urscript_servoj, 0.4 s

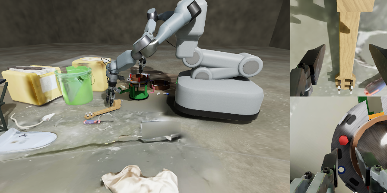R joints 32 68 -94 112 136 -22 46, 366 11 272, 18 17 -97, 63 -78 -2, 26. L joints 14 -60 46 -54 46 -4 60, 563 286 68, 18 20 -96, -76 65 -1, 59. Camera 43 1275 603, 20 -89 -40, -98 -22 0
servoj([0.5526, 1.1824, -1.6436, 1.9605, 2.3665, -0.3795, 0.7980]) # right
rq_move(190) # right
servoj([0.2514, -1.0547, 0.8072, -0.9356, 0.8065, -0.0727, 1.0486]) # left
rq_move(108) # left

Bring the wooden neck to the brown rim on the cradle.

servoj([0.5539, 1.1828, -1.6436, 1.9626, 2.3688, -0.3783, 0.7977]) # right
rq_move(191) # right
servoj([0.2510, -1.0544, 0.8082, -0.9237, 0.8040, -0.0758, 1.0454]) # left
rq_move(107) # left
